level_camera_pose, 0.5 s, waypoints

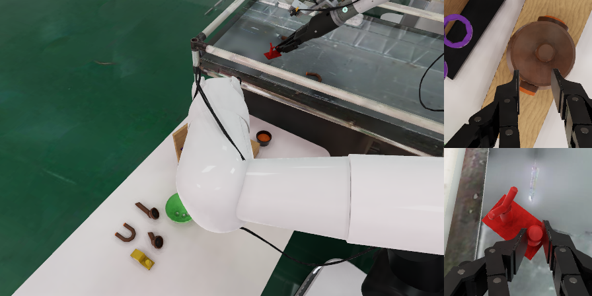R 209 640 948, -63 72 30, 41 -3 91, 14. L 16 739 568, 5 90 43, 99 0 -13, 27. Camera 928, 0 79 61, 100 0 0
R552660487437572530541497591014 L504685392505590543599500487027

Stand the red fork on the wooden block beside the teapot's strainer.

R543649475427565520524497597008 L493689384499589545600500504026
